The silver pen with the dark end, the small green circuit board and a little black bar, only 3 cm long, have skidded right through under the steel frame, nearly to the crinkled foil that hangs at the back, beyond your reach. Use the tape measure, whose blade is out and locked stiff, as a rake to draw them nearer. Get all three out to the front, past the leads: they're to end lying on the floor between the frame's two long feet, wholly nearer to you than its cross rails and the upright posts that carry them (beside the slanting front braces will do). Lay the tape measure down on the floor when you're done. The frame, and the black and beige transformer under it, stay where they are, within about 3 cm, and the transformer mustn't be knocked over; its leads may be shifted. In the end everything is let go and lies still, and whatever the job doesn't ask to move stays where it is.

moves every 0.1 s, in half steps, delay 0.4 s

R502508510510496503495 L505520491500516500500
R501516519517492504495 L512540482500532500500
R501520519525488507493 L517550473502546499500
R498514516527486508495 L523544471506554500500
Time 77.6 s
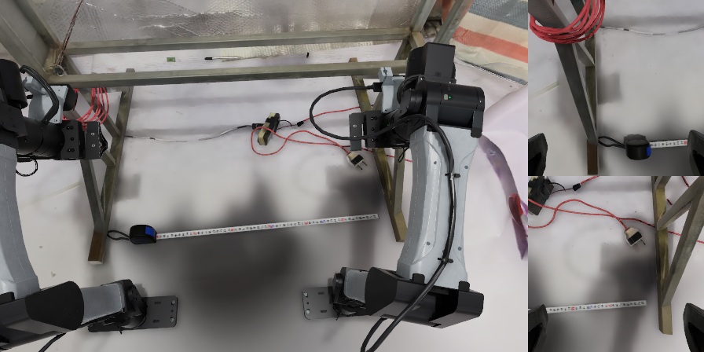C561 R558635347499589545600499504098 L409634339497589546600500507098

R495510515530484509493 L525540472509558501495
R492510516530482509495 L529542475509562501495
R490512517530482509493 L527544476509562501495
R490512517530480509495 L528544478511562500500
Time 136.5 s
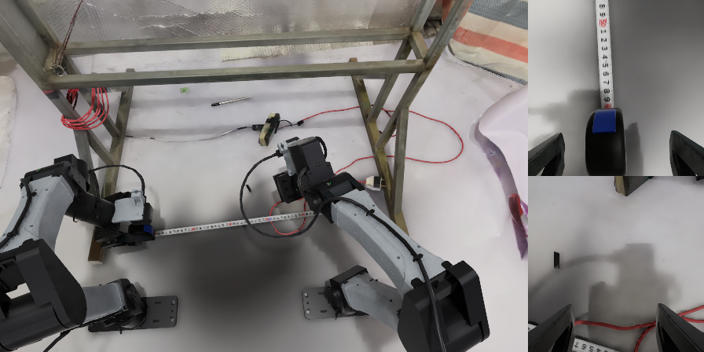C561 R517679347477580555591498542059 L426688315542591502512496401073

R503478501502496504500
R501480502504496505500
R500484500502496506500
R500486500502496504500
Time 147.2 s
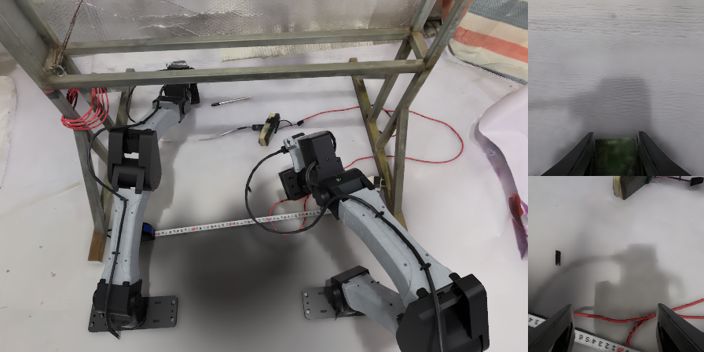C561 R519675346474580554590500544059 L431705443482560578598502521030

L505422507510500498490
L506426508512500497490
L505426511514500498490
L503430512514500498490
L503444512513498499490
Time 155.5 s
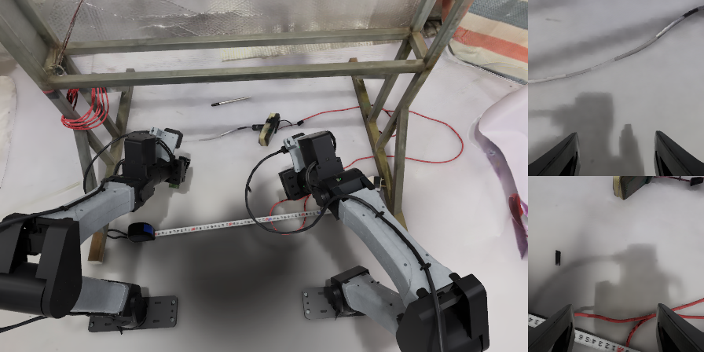C561 R519675346474580554590500544059 L443689367522568570596499472052

L530520574499524503500
L521522546498518501500
L523526545496518502500
L527526556496518502500
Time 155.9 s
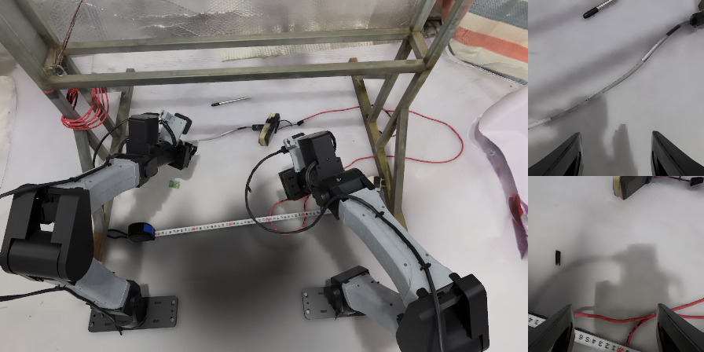C561 R519675346474580554590500544059 L448688378532568566591499458048

L533528575496518502500
L523528547496514502500
L527530545496512502500
L533532554496512502500
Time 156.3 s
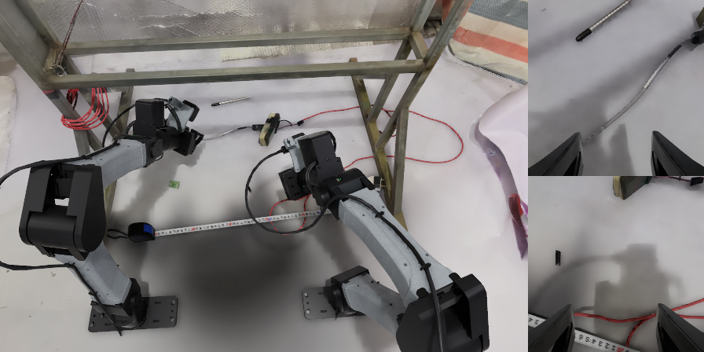C561 R519675346474580554590500544059 L451688389537567564587499451048

L536536572496512502500
L527540545494510500500
L525538546496508500500
L529536555496510502500
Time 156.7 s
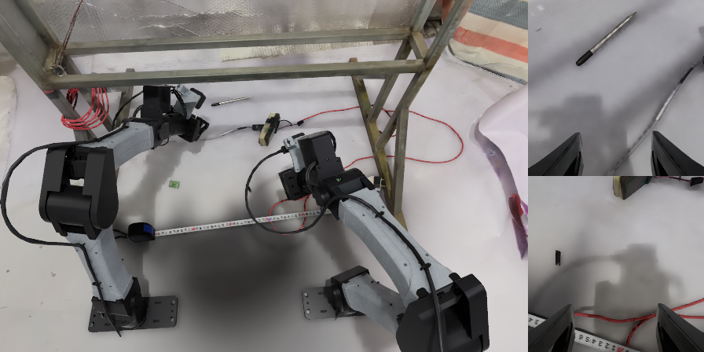C561 R519675346474580554590500544059 L455688399540567562585499447048

L534538566496510502500
L527542545494510502500
L523542536494508502500
L520538533496508502500
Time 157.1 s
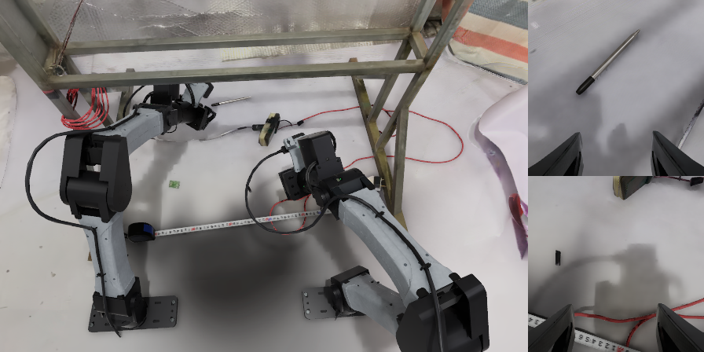C561 R519675346474580554590500544059 L459689411542567561583499444048

L520538533496508502500
L519542525496508500500
L517544519494506500500
L515544515494506500500
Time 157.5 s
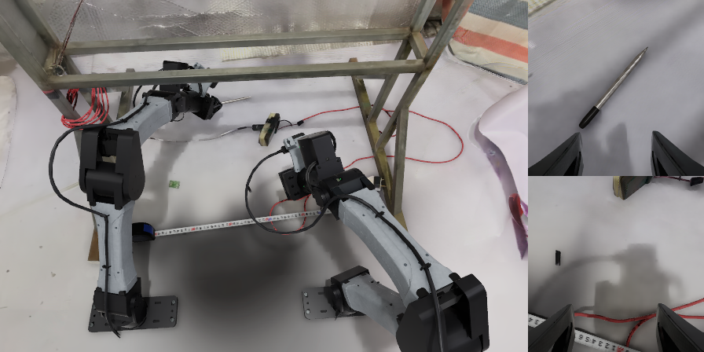C561 R519675346474580554590500544059 L462690419543568560582500443048

L514542514494506500500
L512542513494506500500
L511544511494506502500
L513544510494506502500
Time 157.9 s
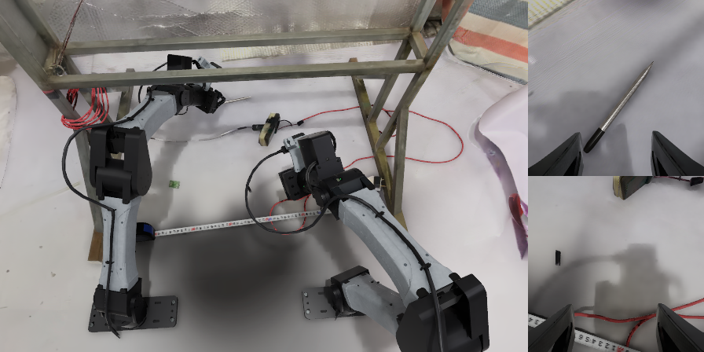C561 R519675346474580554590500544059 L465690425543567560581500441048

L510546504494506502500
L509544501494506502500
L506544498494506500500
L505544496494504500500
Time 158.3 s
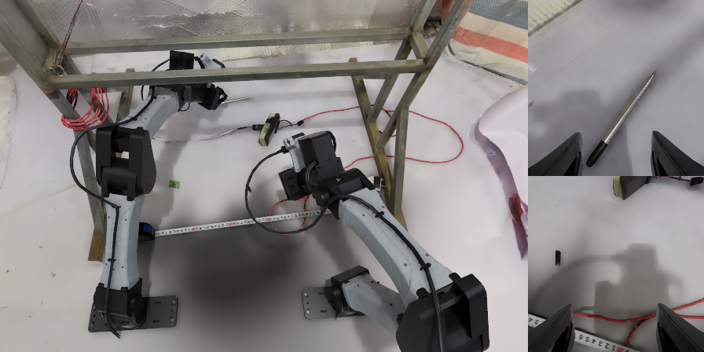C561 R519675346474580554590500544059 L465690427544567560581500441048

L505544496494504500500
L504544494494504502500
L503540497494504502500
L503526497
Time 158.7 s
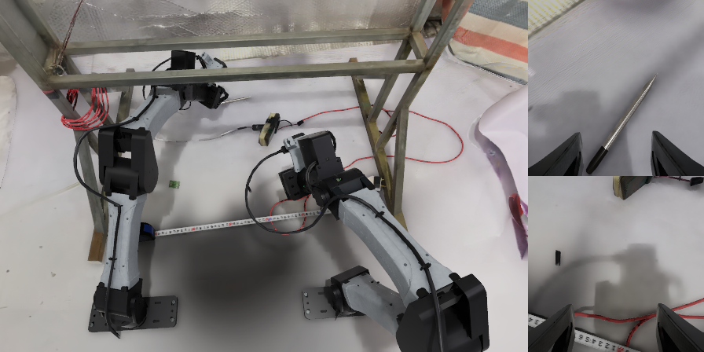C561 R519675346474580554590500544059 L466690428544567560580500441048

L502510499
hold
L503494501
L501494502
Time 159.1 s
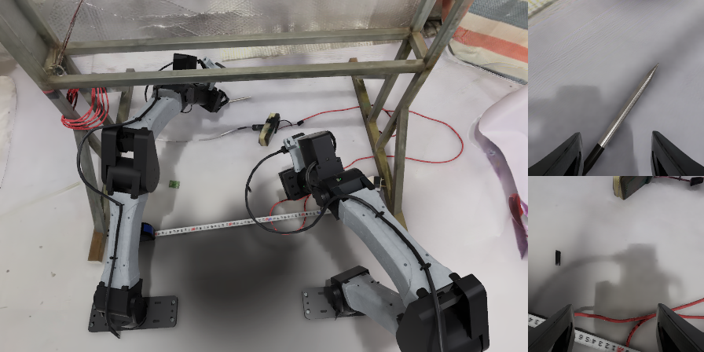C561 R519675346474580554590500544059 L466695427544569557580499440048

L501494502
L500494500
L500496500
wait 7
L506510508
L512524514
L517538521
L519558520
L513564516
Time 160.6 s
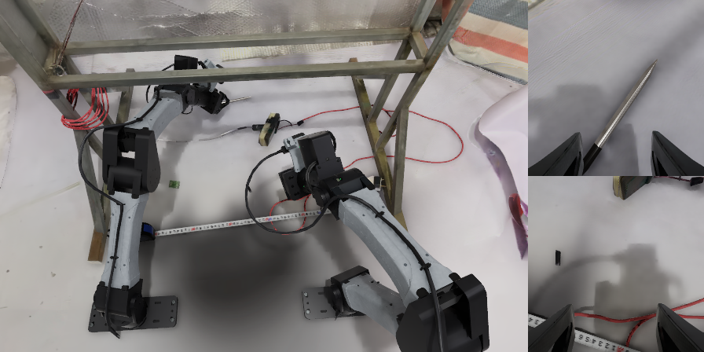C561 R519675346474580554590500544059 L467696428545569557579499439048

L508558514
L500546511
L497538510
L495536509
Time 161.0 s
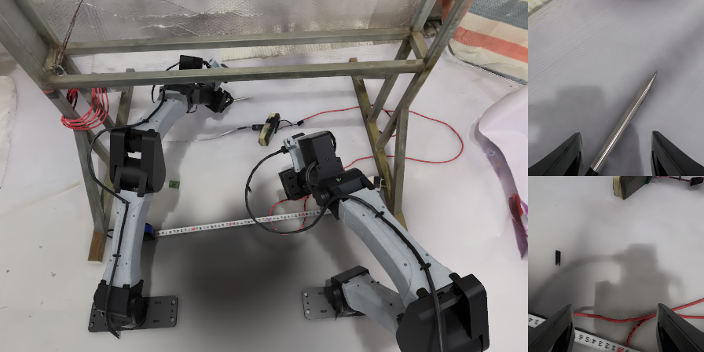C561 R519675346474580554590500544059 L470699431546568557578500438048

L497538508
L496534506
L495528504
L494528502496496500460
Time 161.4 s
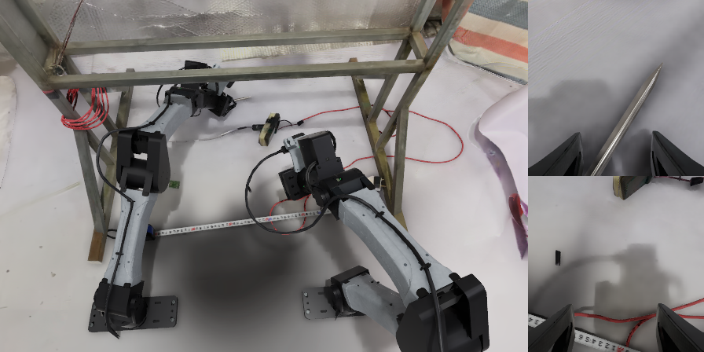C561 R519675346474580554590500544059 L471704432546568556578499437048

L494528500496494500460
L495528498494496500474
L493534492492496501491
L494532492493498503493
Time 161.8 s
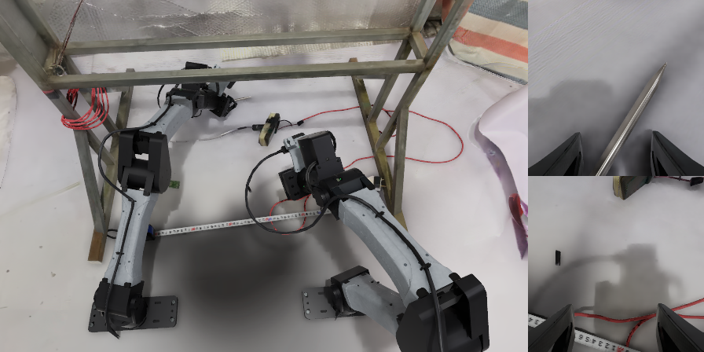C561 R519675346474580554590500544059 L472705433546568557578500437037

L494532492493498503493
L494530492493498503493
L494512492494498502493
L494492492494500502493
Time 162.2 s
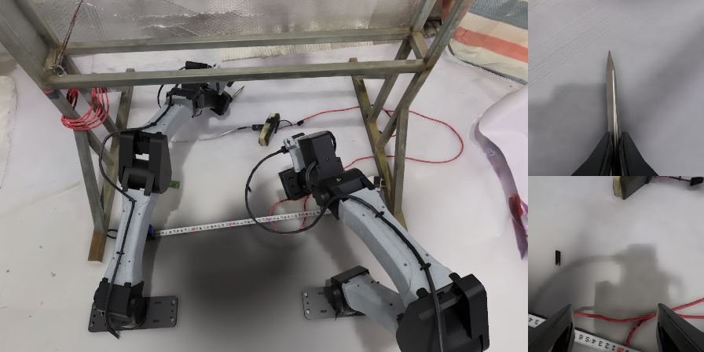C561 R519675346474580554590500544059 L472704434547566559579499438008

L489460483494500502493
L483426479
L484428483
L491430493
L496432500509500501493
L496434500509500501493
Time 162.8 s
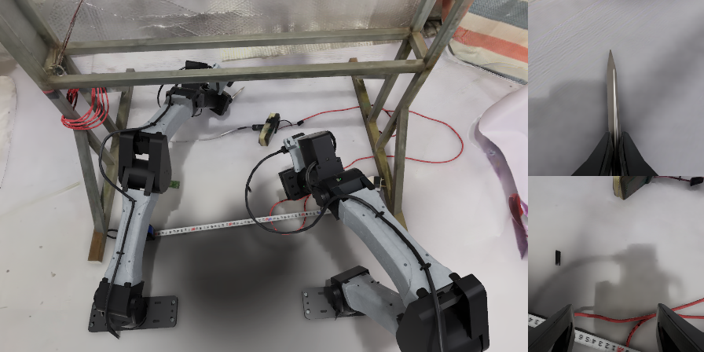C561 R519675346474580554590500544059 L472704432546568557579498438007

L494432500509500501493
L494432500509500501493
L495434504511500500493
L499436509513502499493
L500440511512502497493
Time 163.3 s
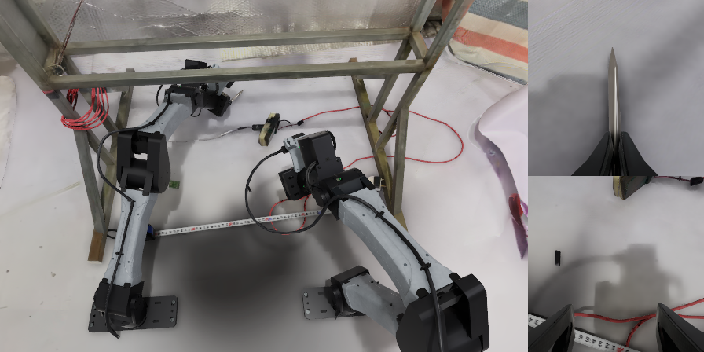C561 R519675346474580554590500544059 L471704430545571553579496439007

L502452510510502498493
L501470508507502497493
L500486506
L500492504
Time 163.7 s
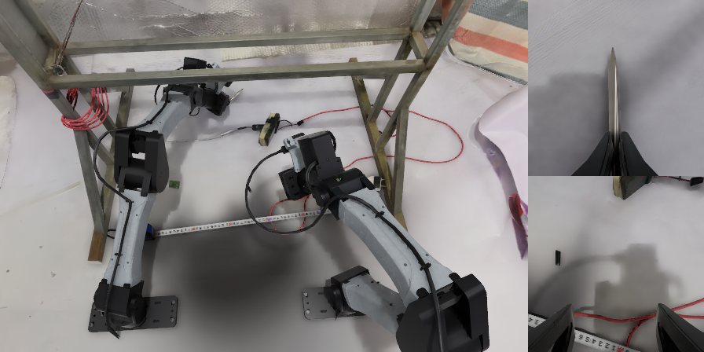C561 R519675346474580554590500544059 L470701429544571554579497439007

L500492504
L502494504
L500494504
L499496503
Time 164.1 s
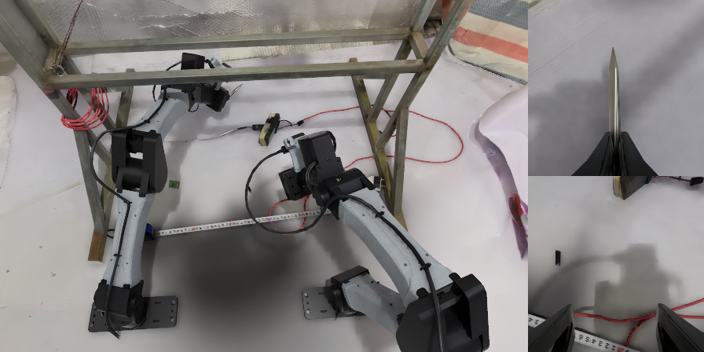C561 R519675346474580554590500544059 L470697430545570556579498439007

L499496503
hold
hold
hold
hold
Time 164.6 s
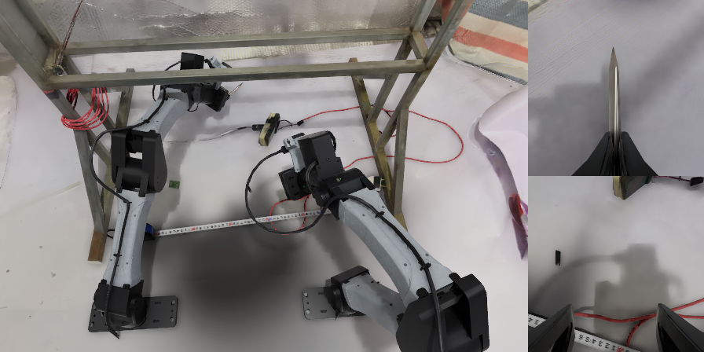C561 R519675346474580554590500544059 L470697430546569556579498438007

hold
hold
hold
hold
hold
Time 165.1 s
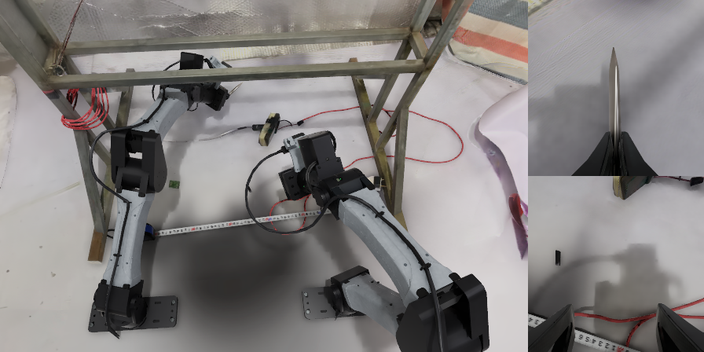C561 R519675346474580554590500544059 L470696430546569556579498438007

L496500469
L488498440
L484500414
L481498406
L480506404494502502493
L479516402493502503493
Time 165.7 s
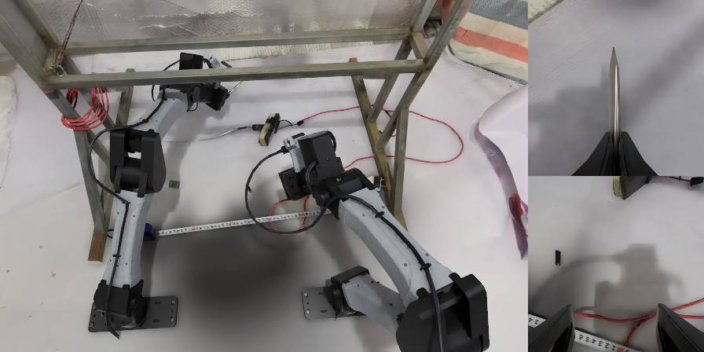C561 R519675346474580554590500544059 L470695428546567558579499438007

L483522401490502502493
L485526400490502502493
L488524401492502501493
L489524401494502500493
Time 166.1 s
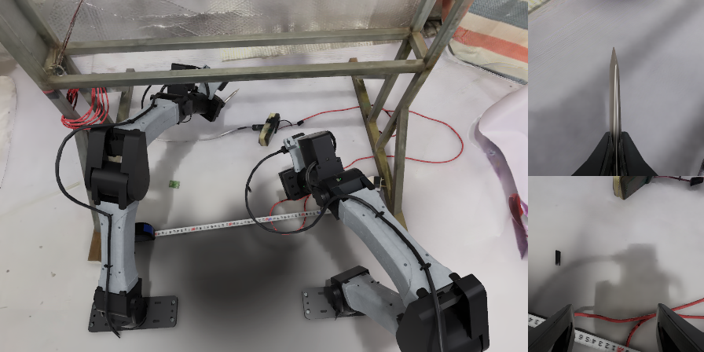C561 R519675346474580554590500544059 L467691414546566559578500438007

L492526397492502501493
L494530396492502501493
L498532395492502501493
L498532395492502501493
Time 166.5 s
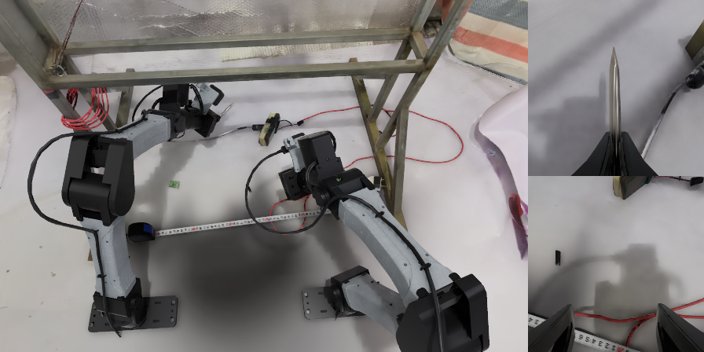C561 R519675346474580554590500544059 L465691402547567558578500438007

L500534394490502502493
L502534395490502502493
L504536393490502502493
L500538394490500502493
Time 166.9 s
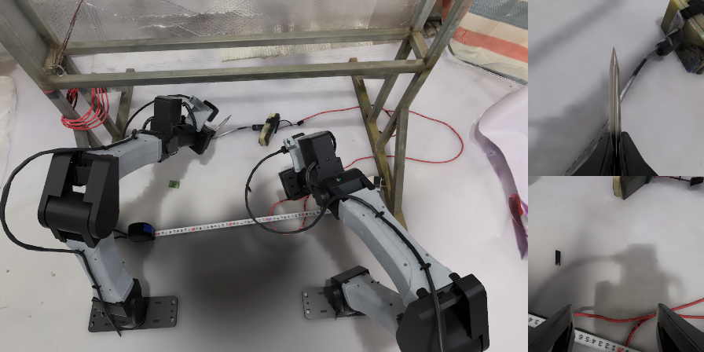C561 R519675346474580554590500544059 L463690388547566559578500438007

L500540394490500502493
L498544395488498503493
L496546400489498505493
L493552410489496505493
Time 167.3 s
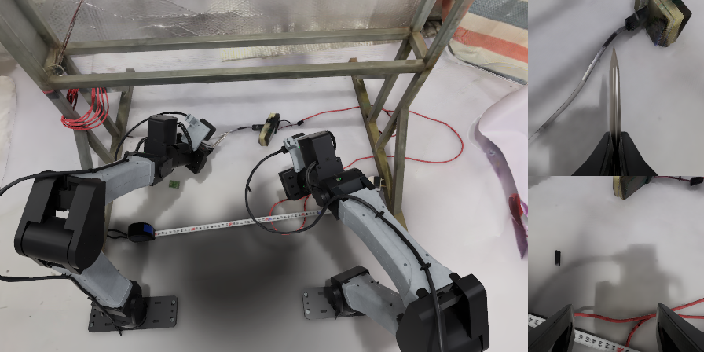C561 R519675346474580554590500544059 L463691373548566558577501436007

L493556419489496505493
L493566421487494505493
L492572423487494505493
L491572435487494505493
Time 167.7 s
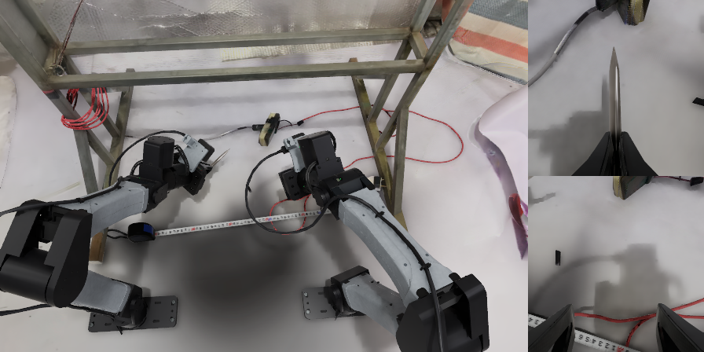C561 R519675346474580554590500544059 L463692358550565558575501434007

L489570446487494505493
L490566461487494505493
L491566467485496506493
L489566468483496507524
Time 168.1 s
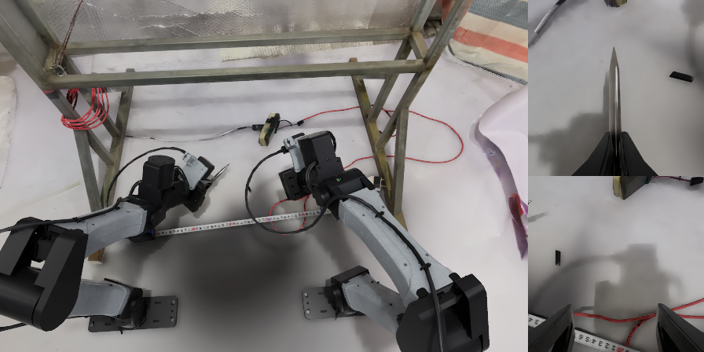C561 R519675346474580554590500544059 L463697349550564558575501434007

L490562465481496508524
L491556467483496507516
L489552468483496507500
L489554468481496508500
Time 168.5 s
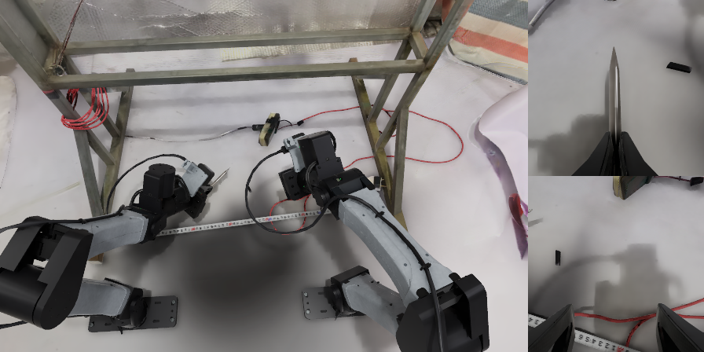C561 R519675346474580554590500544059 L464699348550563560576502435011

L489554468481496508500
L491528473485496506500
L493494483491498504500
L490438487498498501534
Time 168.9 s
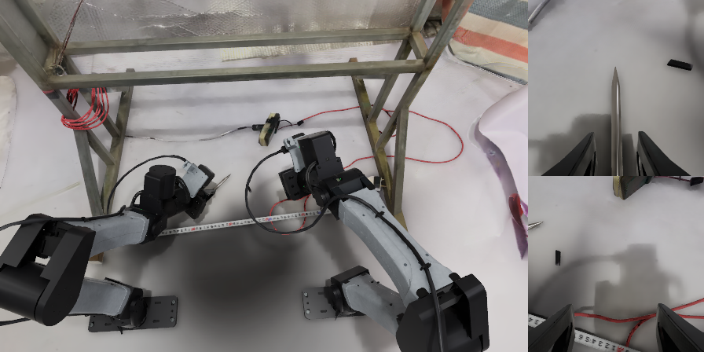C561 R519675346474580554590500544059 L464700348550563560576502435030

L488392492506498498534
L490354506515500494515
L492340516521500494500
L495384519517500493500
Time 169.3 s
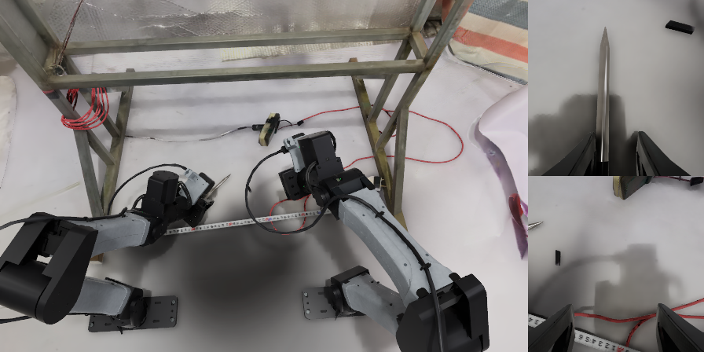C561 R519675346474580554590500544059 L462705341546572552577497436039

L501428519515502494500
L503466514509504496500
L504476509506504498500
L502474510507504497500
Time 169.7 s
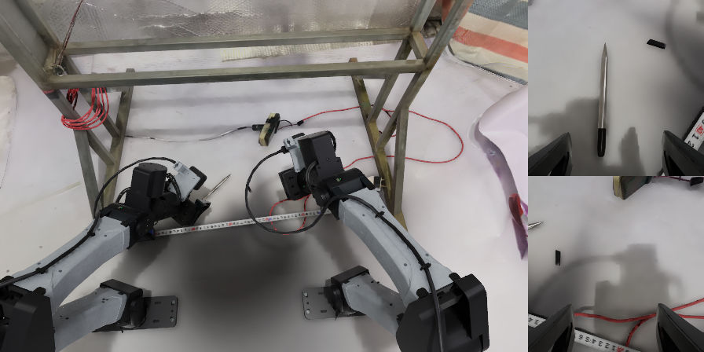C561 R519675346474580554590500544059 L459688338545572552578497437063

L502474510507504497500
L504476509507504497500
L505482507506504498500
L502488504
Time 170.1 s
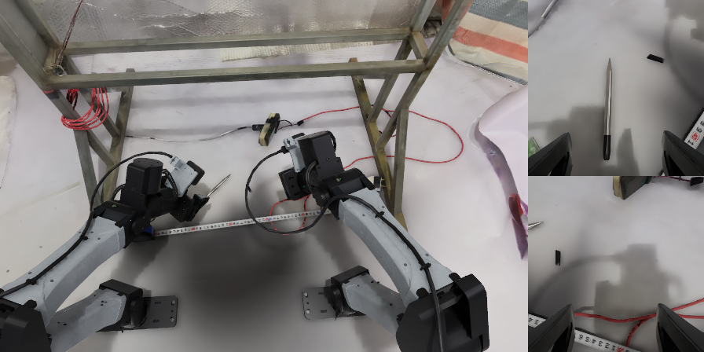C561 R519675346474580554590500544059 L459685339546571554578498437063

L501494502
hold
hold
hold
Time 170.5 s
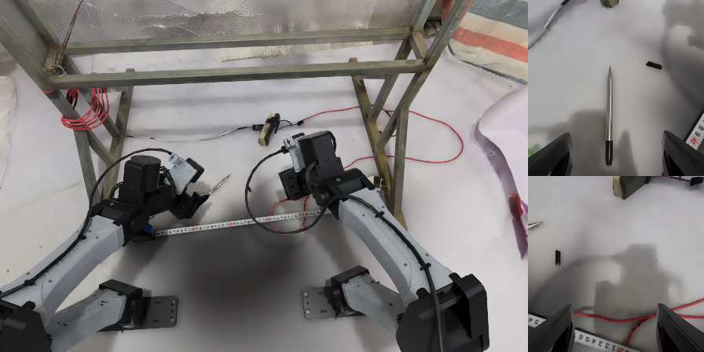C561 R519675346474580554590500544059 L460682340547569555577499436063

hold
hold
hold
hold
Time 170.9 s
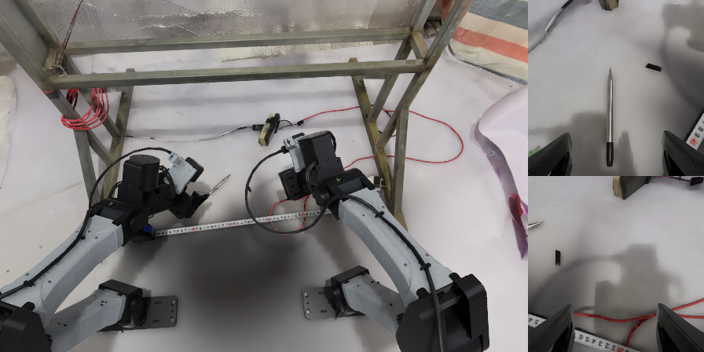C561 R519675346474580554590500544059 L460682340548568555576499435063

hold
hold
hold
hold
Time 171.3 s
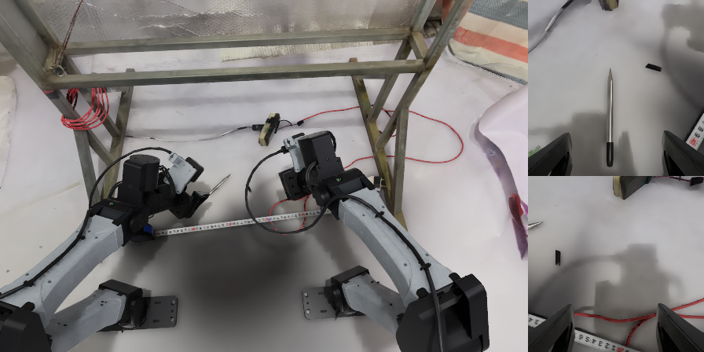C561 R519675346474580554590500544059 L460682340548568555576499435063

hold
hold
hold
hold
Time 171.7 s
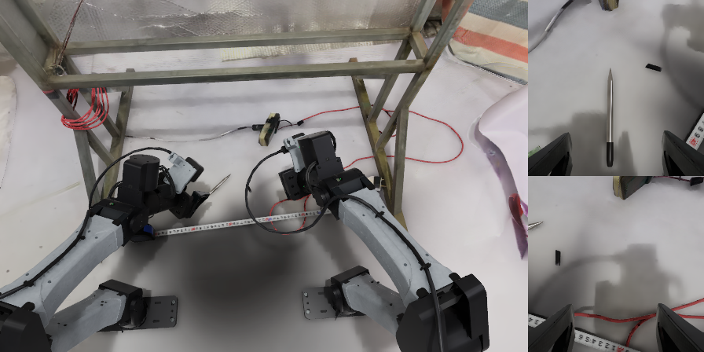C561 R519675346474580554590500544059 L460682340548568555576499435063

done
